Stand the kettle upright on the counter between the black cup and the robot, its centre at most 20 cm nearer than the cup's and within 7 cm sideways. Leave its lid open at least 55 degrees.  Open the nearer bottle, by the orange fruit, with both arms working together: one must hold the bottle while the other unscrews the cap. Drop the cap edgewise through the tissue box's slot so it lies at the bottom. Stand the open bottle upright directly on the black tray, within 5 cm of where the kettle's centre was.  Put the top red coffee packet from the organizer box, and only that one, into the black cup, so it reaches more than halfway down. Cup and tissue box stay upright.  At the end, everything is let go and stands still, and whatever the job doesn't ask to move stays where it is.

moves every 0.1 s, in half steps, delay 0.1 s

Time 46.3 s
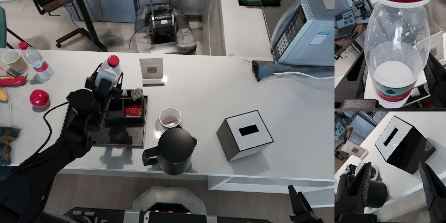C565 R590648264501532595563574474058 L465635351518508598589541480060

R501466520488512533500 L580498493500512508490
R503464522488516533500 L580498493500512508490
R501466522488514533500 L582500493498514508490
R505468524488518533500 L582498493498514508490
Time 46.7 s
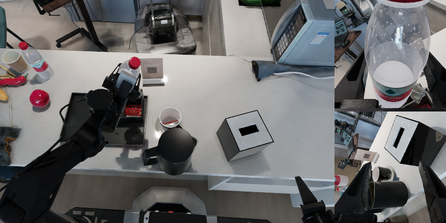C565 R590642268500540592541584463058 L480634349526509596585546473060

R503470526488518533500 L580500491500512508490
R497472526488516531500 L578504490500512508490
R487474527490510531500 L577510486498514508490
R488476529490510531500 L575512482499514510490
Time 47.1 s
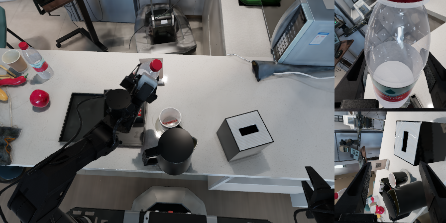C565 R591637273501547588514587453057 L494633347535509593579550466060

R496478530488514533500 L573516476501512510490
R494478530486514533500 L571520474500512508490
R492480531486516533500 L570526470500514508490
R484480531488510533500 L568526466500514508490
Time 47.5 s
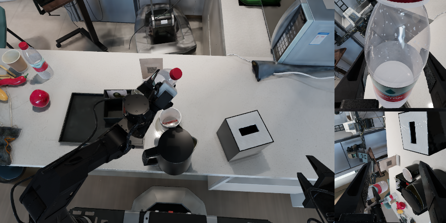C565 R590633278498555583487583445057 L507636342542511590573555459060

R476484531486508533500 L566528462500512508490
R476486531484508535500 L566530460498512508490
R470488530484504533500 L566534460499514510490
R470488530484506533500 L564532460501514510490
